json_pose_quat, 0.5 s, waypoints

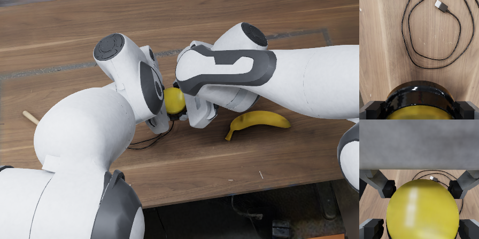R 518 -21 176, -1 55 -84, 100 0 -1, 78. L 519 24 174, -1 -34 -94, 100 0 -1, 71. Camera 27 65 1136, 41 -7 -91, -17 -99 0
{"right": {"position": [0.518, -0.021, 0.176], "rotation": [0.206, -0.677, -0.678, -0.197], "gripper": 0.078}, "left": {"position": [0.519, 0.024, 0.174], "rotation": [0.120, 0.696, 0.696, -0.125], "gripper": 0.071}}

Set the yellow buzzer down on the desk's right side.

{"right": {"position": [0.519, -0.022, 0.173], "rotation": [0.195, -0.680, -0.680, -0.194]}, "left": {"rotation": [0.120, 0.697, 0.696, -0.125], "gripper": 0.066}}
